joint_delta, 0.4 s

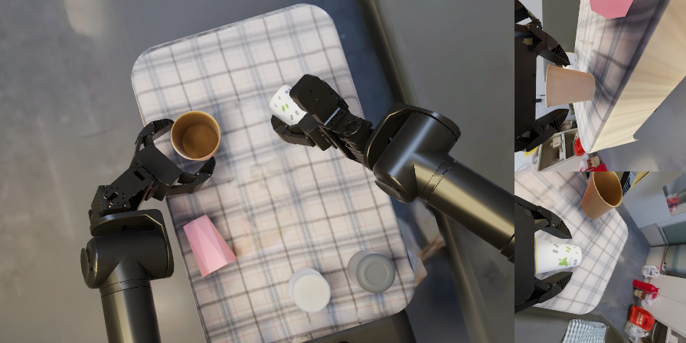R joints -38 -23 56 -70 -45 36 -4, 560 -83 44, 55 34 -77, 53 -85 0, 74. L joints -24 8 -9 -58 160 -8 55, 546 103 57, 40 -68 -61, 86 51 -1, 93. Camera 363 41 1169, 8 -2 -100, -30 -95 0

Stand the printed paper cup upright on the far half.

R495524508555518474519500 L547536493356517418531499
